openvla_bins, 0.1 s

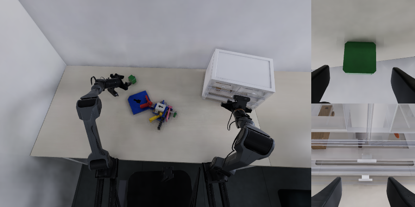R 471 -8 972, 22 -44 87, 96 24 -12, 53. L -209 -161 1136, 56 -23 80, -71 -62 32, 74. Camera 992, -1 -46 -89

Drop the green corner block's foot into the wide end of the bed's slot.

128 128 128 128 128 128 141 129 128 129 128 128 128 192
